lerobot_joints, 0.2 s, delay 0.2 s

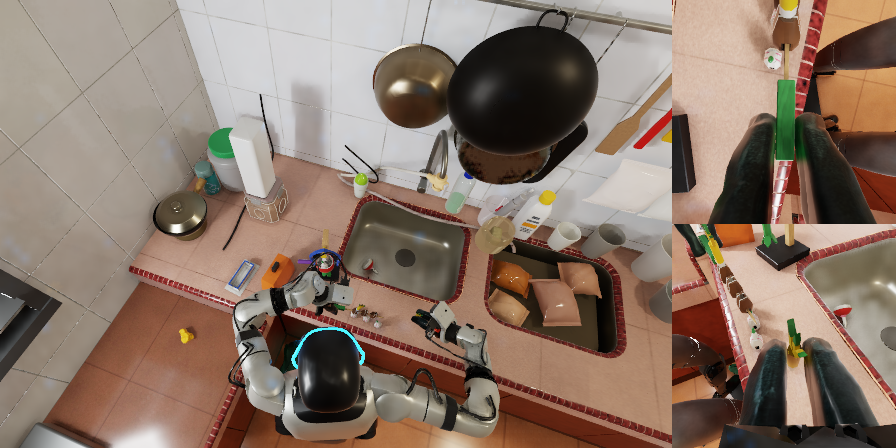R joints 45 -82 -24 -2 67 -6 58, 216 -255 135, 57 67 -48, 74 -67 -5, 9. L joints -82 34 -62 -9 -29 62 -61, 259 -18 104, -4 -39 -92, -98 17 -3, 10. Camera -105 -2 1131, 54 -2 -84, -1 -100 2
{"right_j1.pos": 44.5, "right_j2.pos": -82.2, "right_j3.pos": -23.9, "right_j4.pos": -2.0, "right_j5.pos": 67.3, "right_j6.pos": -6.2, "right_j7.pos": 58.1, "right_grip.pos": 13, "left_j1.pos": -81.6, "left_j2.pos": 33.9, "left_j3.pos": -61.9, "left_j4.pos": -8.8, "left_j5.pos": -29.3, "left_j6.pos": 62.3, "left_j7.pos": -60.6, "left_grip.pos": 14}

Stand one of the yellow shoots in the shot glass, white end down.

{"right_j1.pos": 47.5, "right_j2.pos": -81.8, "right_j3.pos": -28.6, "right_j4.pos": 7.8, "right_j5.pos": 65.9, "right_j6.pos": -4.8, "right_j7.pos": 62.2, "right_grip.pos": 10, "left_j1.pos": -81.6, "left_j2.pos": 33.9, "left_j3.pos": -61.9, "left_j4.pos": -8.8, "left_j5.pos": -29.3, "left_j6.pos": 62.3, "left_j7.pos": -60.6, "left_grip.pos": 0}
